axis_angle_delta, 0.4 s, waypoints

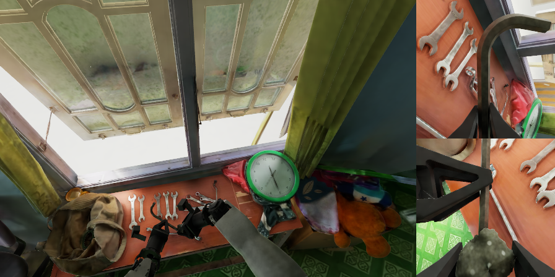R 433 169 119, -6 73 -69, 84 -33 -42, 48. L 453 245 115, 88 -14 -45, 38 -35 85, 11. Base. Camera 159 61 1002, 65 0 -76, 0 -100 0

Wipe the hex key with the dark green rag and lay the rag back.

right position: 0.4 0.6 -0.2; rotation: -0.79 0.62 -0.02 0.2; gripper: 0.4
left position: 0.1 0.1 0.1; rotation: 0.17 -0.65 0.74 0.2; gripper: 0.0
base: 0.0 0.0 0.0
